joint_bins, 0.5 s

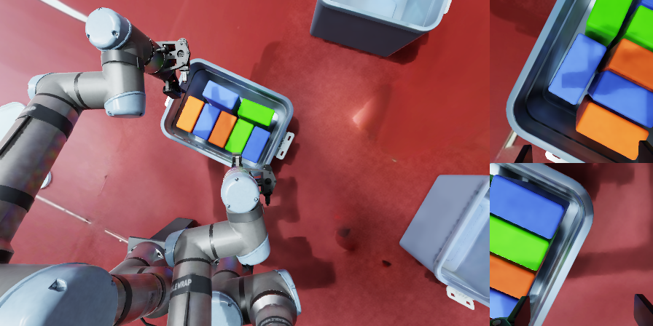R joints -71 -85 -143 -38 96 102, 355 -137 447, 2 12 -99, -99 -12 -3, 88. L joints -82 -117 -97 -53 83 88, 647 70 473, 6 -12 -99, -98 -17 -4, 88. Camera 428 -198 1190, -4 5 -100, 11 -99 -6

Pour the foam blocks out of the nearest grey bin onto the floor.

124 114 123 149 131 137 255 126 114 140 127 128 139 255
